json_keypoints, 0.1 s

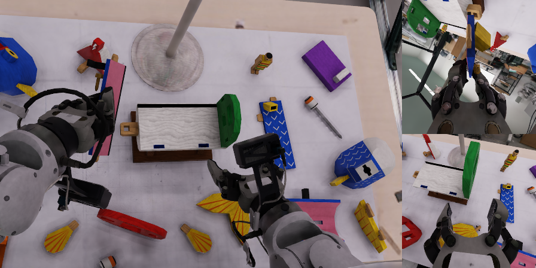R 322 -89 86, 81 21 -56, 27 -96 3, 89. L 385 140 174, 61 -56 -56, 33 82 -47, 7. Camera 147 199 852, 26 -28 -92, -8 -96 27
{"right": {"points": [225.5, -114.5, 152.6, 307.3, -36.9, 84.3, 336.9, -141.9, 87.7]}, "left": {"points": [311.9, 208.1, 240.3, 389.6, 151.5, 167.2, 380.7, 129.2, 180.1]}}

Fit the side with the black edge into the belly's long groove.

{"right": {"points": [225.4, -114.6, 152.4, 307.0, -36.9, 84.0, 336.8, -142.1, 87.4]}, "left": {"points": [330.8, 192.2, 252.6, 399.8, 126.6, 178.9, 390.5, 110.9, 186.9]}}
